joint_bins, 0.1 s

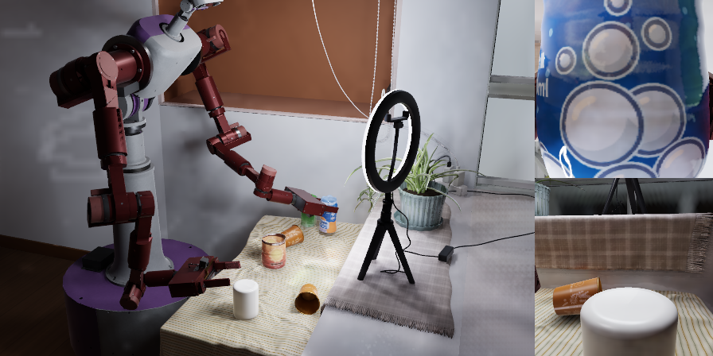R joints -28 65 130 58 -60 -119 -20, 399 -331 132, 97 10 21, 11 -99 0, 92. L joints 25 94 130 60 58 -80 -94, 530 282 117, 66 67 -34, -71 70 1, 70. Camera 1000 -1676 957, -32 88 -34, 94 34 0

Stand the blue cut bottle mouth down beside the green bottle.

128 128 128 128 128 128 128 255 127 129 129 124 128 129 125 190
